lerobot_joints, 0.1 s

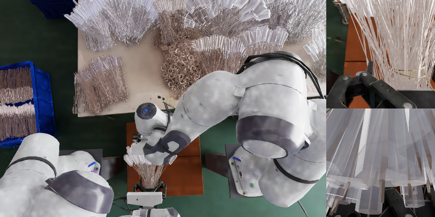R joints 40 32 30 -139 4 163 62, 95 74 -36, -30 5 -95, 4 100 4, 44. L joints -101 28 -19 -145 62 127 2, -67 67 -37, 67 -2 -74, -1 -100 2, 81. Camera 71 4 950, 19 -1 -98, -4 -100 0
{"right_j1.pos": 39.5, "right_j2.pos": 32.1, "right_j3.pos": 29.8, "right_j4.pos": -138.8, "right_j5.pos": 4.4, "right_j6.pos": 163.1, "right_j7.pos": 62.4, "right_grip.pos": 50, "left_j1.pos": -101.3, "left_j2.pos": 27.9, "left_j3.pos": -18.5, "left_j4.pos": -145.0, "left_j5.pos": 62.2, "left_j6.pos": 126.7, "left_j7.pos": 1.6, "left_grip.pos": 92}

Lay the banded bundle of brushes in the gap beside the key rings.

{"right_j1.pos": 33.4, "right_j2.pos": 20.6, "right_j3.pos": 40.5, "right_j4.pos": -142.7, "right_j5.pos": 10.9, "right_j6.pos": 152.5, "right_j7.pos": 61.3, "right_grip.pos": 50, "left_j1.pos": -97.9, "left_j2.pos": 16.0, "left_j3.pos": -19.5, "left_j4.pos": -150.7, "left_j5.pos": 58.2, "left_j6.pos": 122.5, "left_j7.pos": 11.3, "left_grip.pos": 49}
